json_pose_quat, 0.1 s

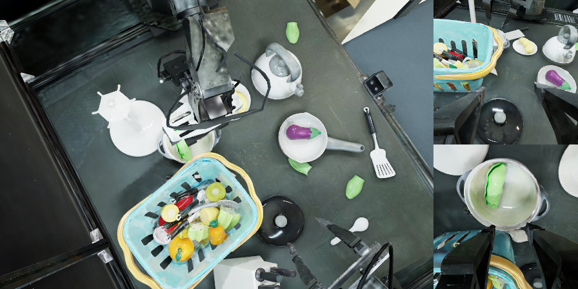R 125 -95 111, 18 1 -98, -98 -1 -18, 35. L 54 175 173, 16 -93 -34, -97 -21 12, 59. Camera 162 39 759, -9 -15 -99, -86 50 0
{"right": {"position": [0.125, -0.095, 0.111], "rotation": [0.069, -0.709, 0.699, -0.061], "gripper": 0.035}, "left": {"position": [0.054, 0.175, 0.173], "rotation": [0.398, 0.659, -0.487, 0.413], "gripper": 0.059}}

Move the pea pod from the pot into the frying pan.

{"right": {"position": [0.141, -0.105, 0.103], "rotation": [0.071, -0.684, 0.722, -0.076], "gripper": 0.034}, "left": {"rotation": [0.398, 0.658, -0.488, 0.414]}}
